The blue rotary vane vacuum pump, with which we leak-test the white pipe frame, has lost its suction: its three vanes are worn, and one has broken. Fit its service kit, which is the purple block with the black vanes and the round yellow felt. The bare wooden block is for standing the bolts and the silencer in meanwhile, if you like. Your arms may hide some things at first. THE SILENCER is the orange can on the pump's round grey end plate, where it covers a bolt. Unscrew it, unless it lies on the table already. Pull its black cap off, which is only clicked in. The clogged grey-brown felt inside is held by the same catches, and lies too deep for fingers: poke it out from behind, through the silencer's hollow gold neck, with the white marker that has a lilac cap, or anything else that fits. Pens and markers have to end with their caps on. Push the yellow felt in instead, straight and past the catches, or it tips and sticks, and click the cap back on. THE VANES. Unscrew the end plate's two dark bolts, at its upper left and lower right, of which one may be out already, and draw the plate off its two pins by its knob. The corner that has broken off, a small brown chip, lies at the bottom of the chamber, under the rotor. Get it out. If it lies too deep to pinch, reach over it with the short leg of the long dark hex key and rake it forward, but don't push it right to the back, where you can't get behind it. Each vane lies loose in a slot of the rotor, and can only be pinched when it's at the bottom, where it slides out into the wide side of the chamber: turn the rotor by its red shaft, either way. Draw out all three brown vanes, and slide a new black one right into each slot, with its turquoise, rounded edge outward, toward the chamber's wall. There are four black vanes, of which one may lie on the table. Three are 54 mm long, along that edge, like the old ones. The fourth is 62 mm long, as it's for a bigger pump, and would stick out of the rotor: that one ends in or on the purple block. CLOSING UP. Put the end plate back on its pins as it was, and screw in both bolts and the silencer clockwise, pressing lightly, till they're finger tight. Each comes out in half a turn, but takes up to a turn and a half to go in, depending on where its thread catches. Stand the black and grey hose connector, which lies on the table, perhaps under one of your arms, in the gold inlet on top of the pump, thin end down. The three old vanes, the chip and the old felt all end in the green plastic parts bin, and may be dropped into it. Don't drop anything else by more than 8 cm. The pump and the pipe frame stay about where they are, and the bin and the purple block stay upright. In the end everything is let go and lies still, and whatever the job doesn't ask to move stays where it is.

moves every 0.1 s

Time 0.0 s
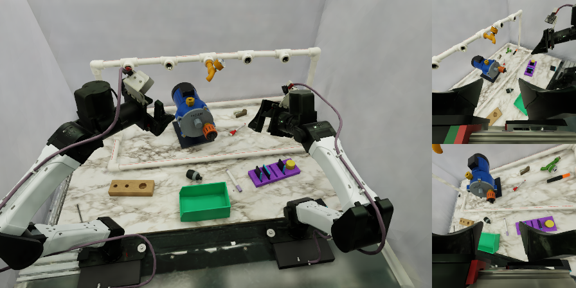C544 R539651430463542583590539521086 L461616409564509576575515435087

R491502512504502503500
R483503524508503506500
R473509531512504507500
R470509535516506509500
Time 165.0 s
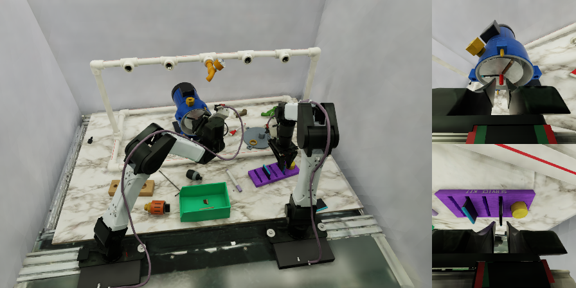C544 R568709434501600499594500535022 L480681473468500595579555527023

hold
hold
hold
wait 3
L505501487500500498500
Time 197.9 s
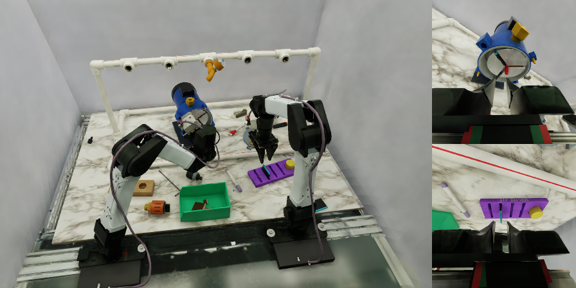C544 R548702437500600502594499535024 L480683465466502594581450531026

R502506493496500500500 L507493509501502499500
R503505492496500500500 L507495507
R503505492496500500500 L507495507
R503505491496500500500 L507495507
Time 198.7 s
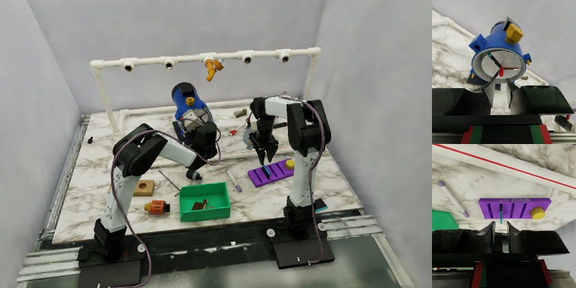C544 R548703436500600500594500535024 L482681467468502595581449529026

R501499497
R500499498
hold
hold
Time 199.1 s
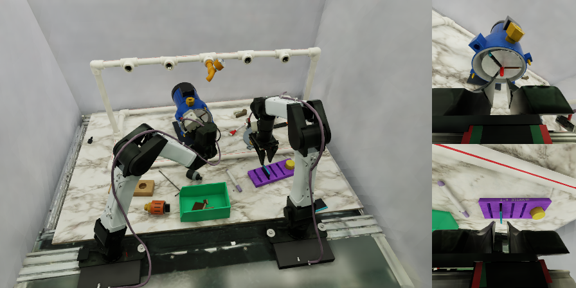C544 R549703436500600500594500535024 L482681467468502595581449529026

hold
hold
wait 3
R500503500 L499499500
R500506500 L499499501
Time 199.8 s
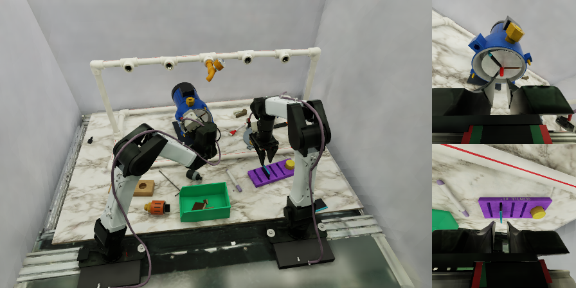C544 R549703435500600499594500535024 L482681467468502595581449529026

R500509500 L499499502501500500500
R499511500 L499499503
R499511502 L498498504
R498509504 L498498504
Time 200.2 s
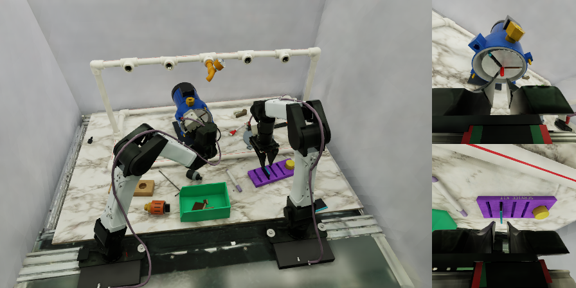C544 R549706434501600497594501535024 L481682468468502595582451529026

R498506505 L499497503
R498504505503499500500 L500497502
R498503505 L501497502
R498503504 L500497502
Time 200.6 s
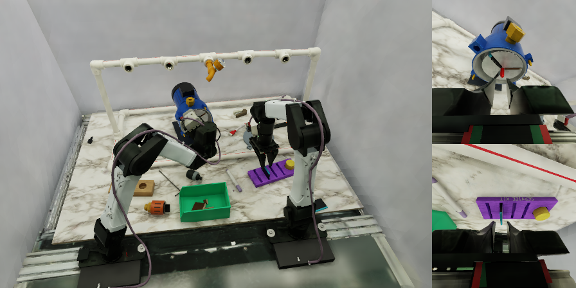C544 R549707434501600497594500535024 L481681468468502595582450529026

R499502505 L500498502
R499502504 L500498501
R500501503
R500501502
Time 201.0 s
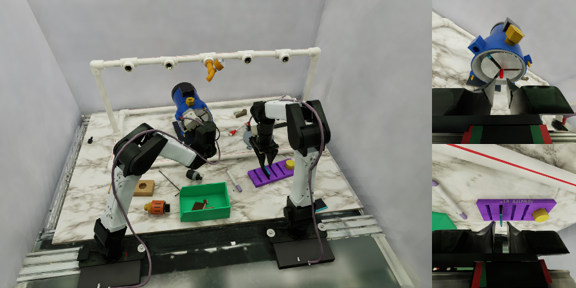C544 R549707435500600499594500535024 L481681468468501595581449528026

hold
hold
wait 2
R500506499
R500510499
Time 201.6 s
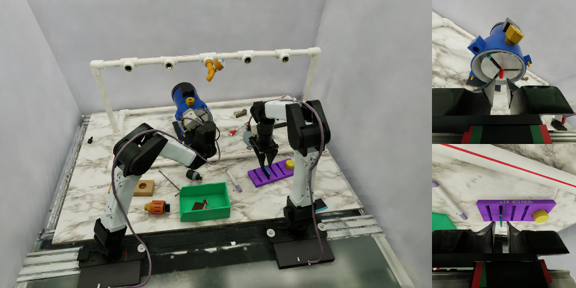C544 R549708435500600499594500535024 L481681468468501595581449528026

R500511499
R500510501 L499501503
R499507503 L498501506
R499507503 L497500509
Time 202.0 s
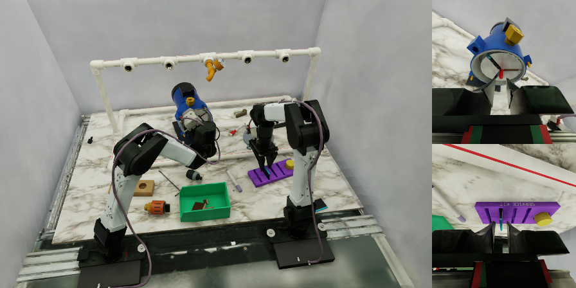C544 R549711434500600498594500535024 L481681469468501595581449528026

R499507502 L496500510
R500508501 L496500510
R500506501 L498501507
R500504501 L499502504
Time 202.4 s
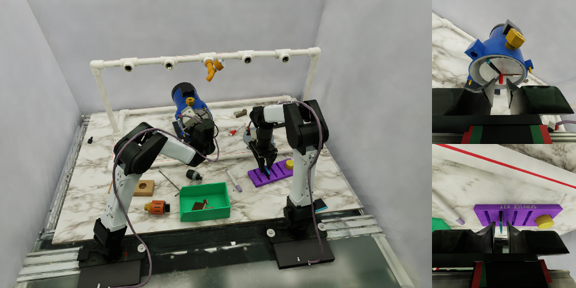C544 R549713434500600499594500535024 L480680472468501595581448528026

R500502502 L500502502
hold
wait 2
L499502500
L499502500
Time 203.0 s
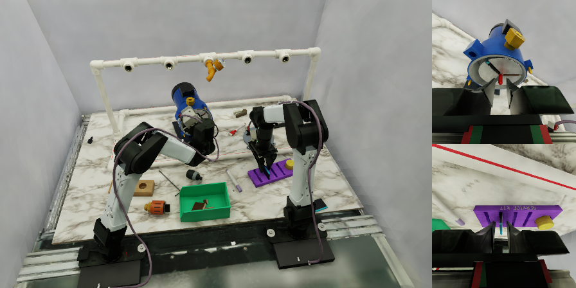C544 R549713435500600499594500535024 L480680472468501595581448528026

L499502500
hold
hold
hold
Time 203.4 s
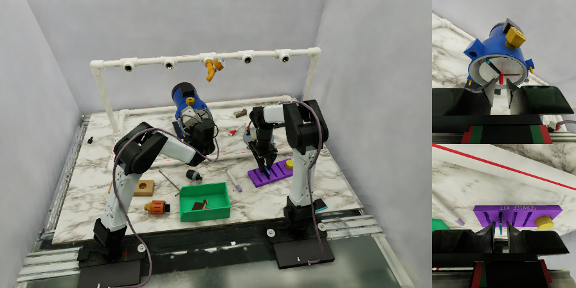C544 R549713435500600499594500535024 L480681472468501595581449528026

L500500500500500501474
L500500500501500500474
L500499500501500500484
L500500500501500500492
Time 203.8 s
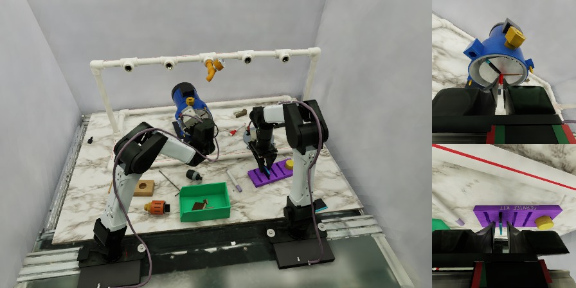C544 R549713435500600499594500535024 L480681472468501595582450528009

L500500500501500500491
L500500500501500500491
L500500500494500518491
L501500500487500537491
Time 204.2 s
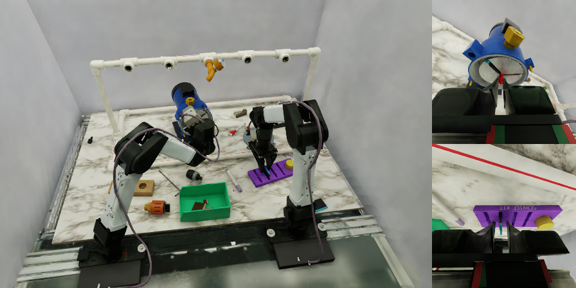C544 R549713435500600499594500535024 L480681472468501595585456529009

L501500500481500554491
L501500501477500564491
L501500501476500568491
L501500501475500570491
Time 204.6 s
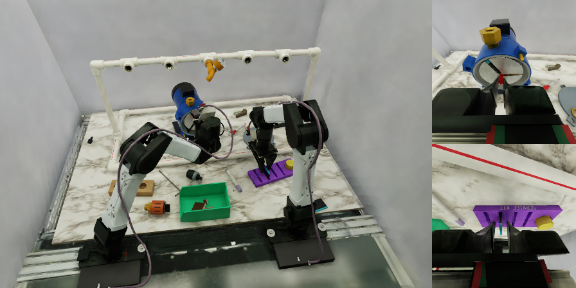C544 R549713435500600499594500535024 L480681472467500594593515533009

L501500501474501570491
L502501501474501571491
L502501501473501571491
L502501501473501572491
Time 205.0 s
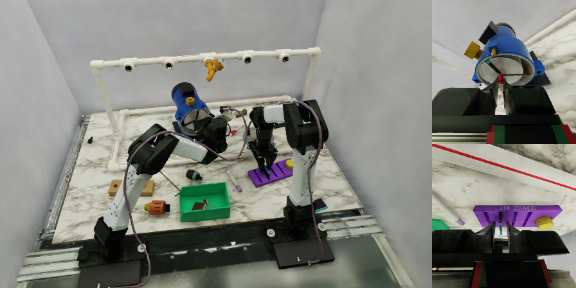C544 R549713435500600499594500535024 L480681472466500594568569524009

L501501501473501572491
L501502501473501572491
L501501500481501552491
L501501501487501533491
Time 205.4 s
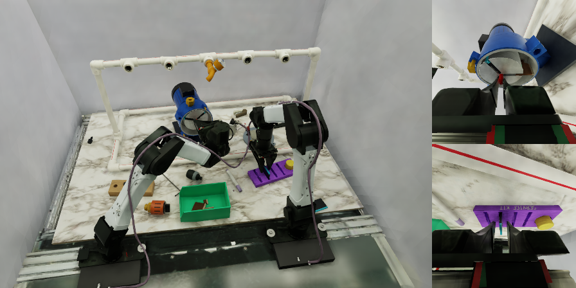C544 R549713435500600499594500535024 L480681472467500594507600503009

L501501501493501517515
L501501501496501508515
L501501500498502505514
hold
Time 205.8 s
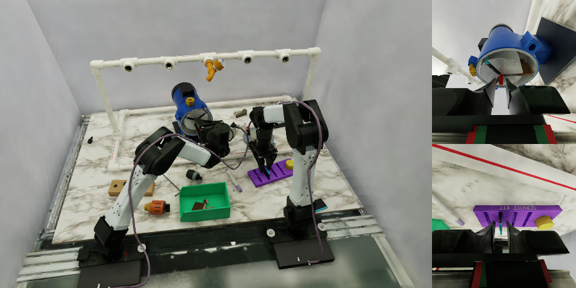C544 R549713435500600499594500535024 L480682473467500595497600499023

hold
hold
L499501499
L503501485500499497500
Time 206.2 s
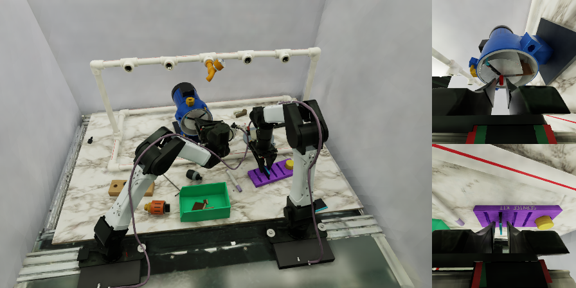C544 R549713435500600499594500535024 L481681473469500595495600498023

L508502470501499496500
L508501471501499496500
L507498474504499488500
L507500479507499481500
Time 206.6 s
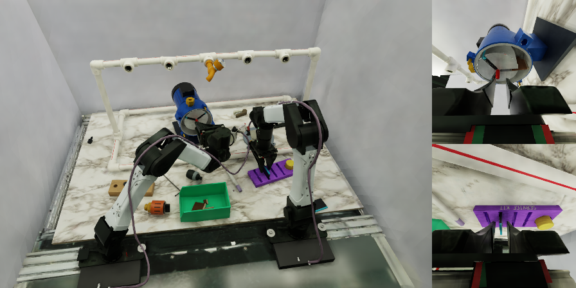C544 R549713435500600499594500535024 L481684469469501595496600498025

L504501484509499475500
L501498488511498471500
L499496490512497469500
L500495490512498468500
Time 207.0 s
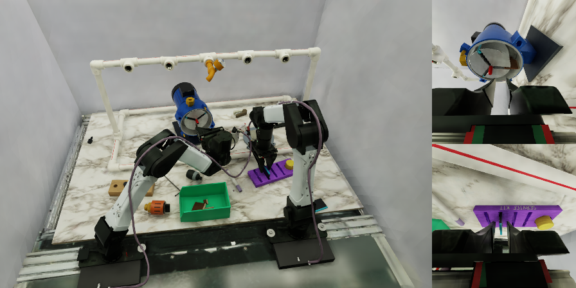C544 R549713435500600499594500535024 L482688466470502595516599503025

L501494489513498467500
L502492489513498466500
L503490489514498466494
L503487489515498465494
